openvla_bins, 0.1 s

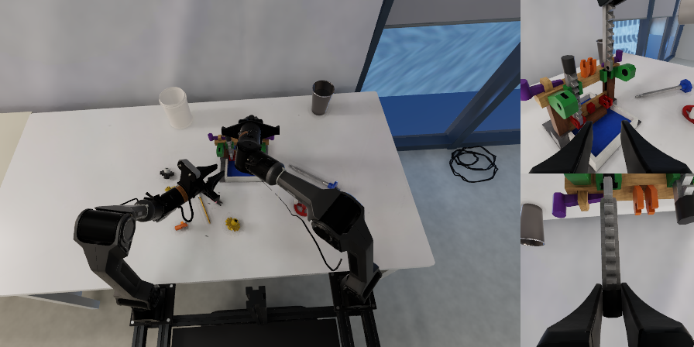R -26 -158 910, 2 -53 85, -100 1 3, 18. L -138 -7 967, 69 -48 54, 70 62 -35, 29. Camera 979, -3 -49 -87

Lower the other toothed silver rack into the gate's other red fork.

128 129 130 128 128 128 0 128 128 128 128 128 128 76
